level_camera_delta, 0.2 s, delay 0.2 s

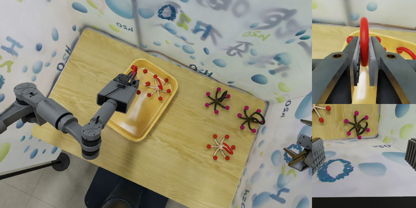R 395 575 2, 10 95 29, 41 -30 86, 81. L -88 730 227, 22 72 66, 95 0 -31, 8. Camera 969, 0 99 16, 100 0 0

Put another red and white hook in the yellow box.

R500500500 L499526501500500500492
